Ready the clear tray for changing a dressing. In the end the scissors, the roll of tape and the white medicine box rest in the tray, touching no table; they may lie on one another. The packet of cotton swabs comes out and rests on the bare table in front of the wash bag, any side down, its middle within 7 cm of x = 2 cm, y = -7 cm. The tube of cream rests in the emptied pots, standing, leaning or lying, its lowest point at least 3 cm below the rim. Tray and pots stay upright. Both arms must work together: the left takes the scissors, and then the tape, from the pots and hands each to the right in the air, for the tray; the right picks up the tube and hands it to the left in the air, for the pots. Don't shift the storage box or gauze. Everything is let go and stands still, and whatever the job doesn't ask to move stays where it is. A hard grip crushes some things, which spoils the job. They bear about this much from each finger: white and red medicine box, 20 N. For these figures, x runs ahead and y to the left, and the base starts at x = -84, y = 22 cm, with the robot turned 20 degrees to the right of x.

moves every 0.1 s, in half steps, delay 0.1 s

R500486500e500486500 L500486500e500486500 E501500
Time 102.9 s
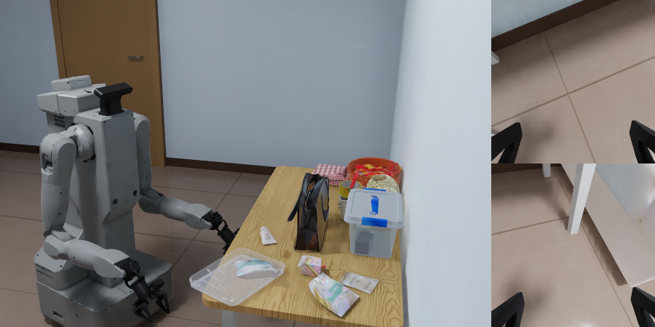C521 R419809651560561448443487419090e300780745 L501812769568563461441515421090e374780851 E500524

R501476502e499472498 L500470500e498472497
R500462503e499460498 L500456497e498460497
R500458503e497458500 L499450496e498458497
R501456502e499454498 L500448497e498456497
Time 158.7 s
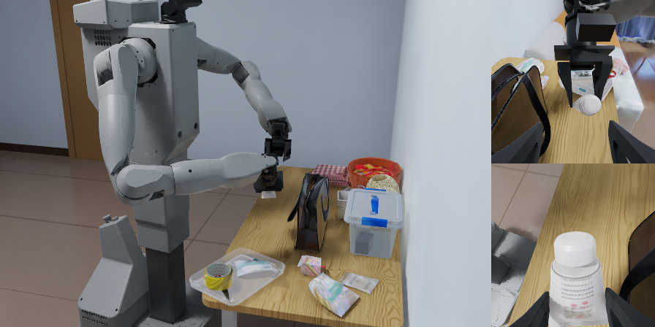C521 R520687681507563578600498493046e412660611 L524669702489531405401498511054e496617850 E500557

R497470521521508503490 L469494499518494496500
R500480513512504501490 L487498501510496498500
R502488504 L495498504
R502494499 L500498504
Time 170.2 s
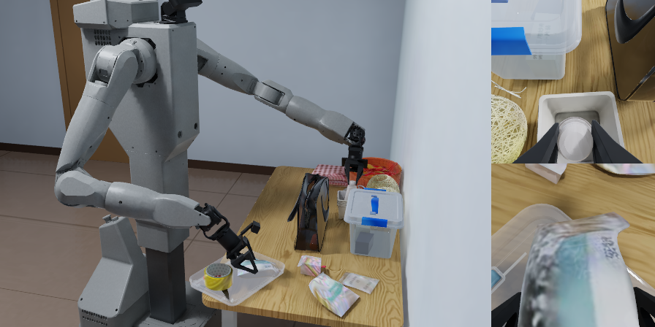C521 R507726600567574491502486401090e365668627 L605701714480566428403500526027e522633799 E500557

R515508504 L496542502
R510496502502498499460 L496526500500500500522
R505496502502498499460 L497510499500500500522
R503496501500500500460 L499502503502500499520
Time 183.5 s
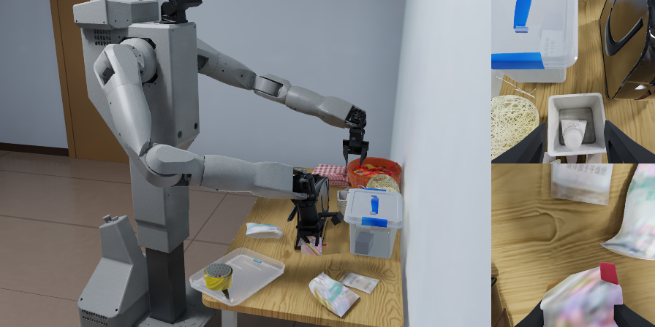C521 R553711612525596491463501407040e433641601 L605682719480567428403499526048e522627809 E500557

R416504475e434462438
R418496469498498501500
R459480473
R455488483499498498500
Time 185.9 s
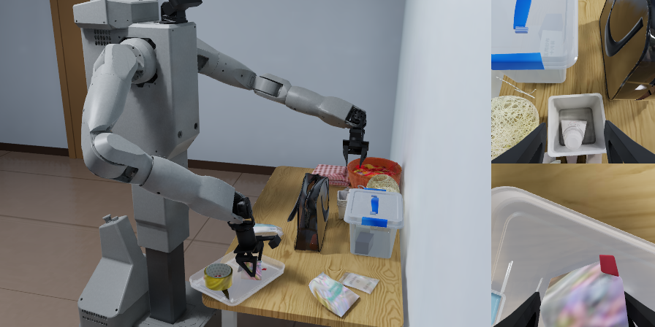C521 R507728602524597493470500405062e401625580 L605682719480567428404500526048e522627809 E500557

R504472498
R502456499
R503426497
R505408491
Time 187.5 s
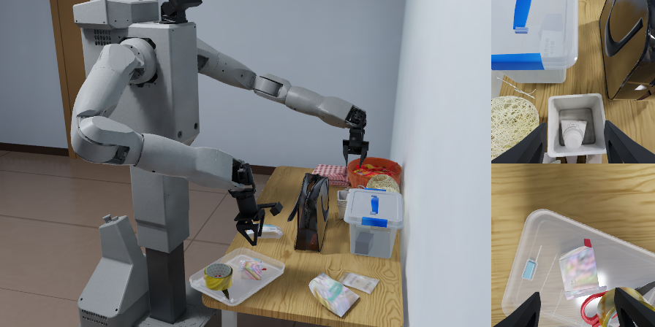C521 R507701602524597493470500405062e397613574 L605682718480567428404500526048e522627809 E500557

R502496499
R500496500
hold
hold
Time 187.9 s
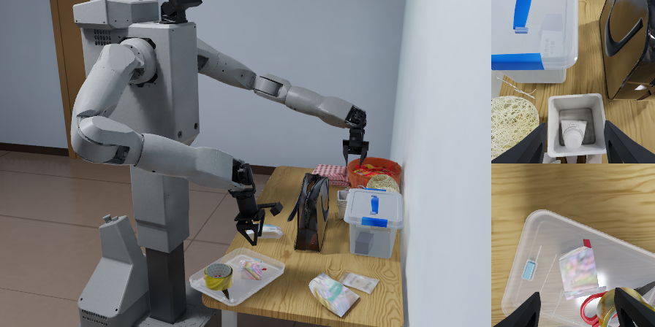C521 R507701602524597492470500405062e397613574 L605682718480567428404500526048e522627809 E500557

hold
hold
R500496500
R500496500
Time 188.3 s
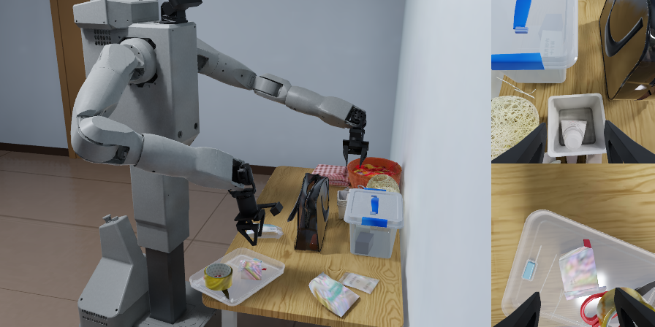C521 R507701602524597492470500405062e397613574 L605682719480567428404500526048e522627809 E500557

done
